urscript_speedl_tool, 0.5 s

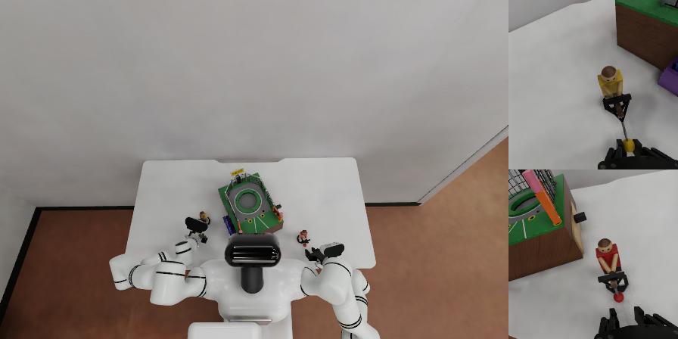R 231 1394 322, -39 75 53, 92 25 31, 29. L -293 1393 403, -2 89 46, 92 20 -34, 17. Camera 1441, -2 88 48, 100 2 0

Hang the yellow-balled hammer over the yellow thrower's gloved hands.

speedl(in_tool([0.000, 0.000, 0.000, 0.00, 0.00, 0.00]), a=5) # right
rq_move(128) # right
speedl(in_tool([0.009, 0.003, 0.038, 0.17, 0.55, -0.06]), a=5) # left
rq_move(249) # left
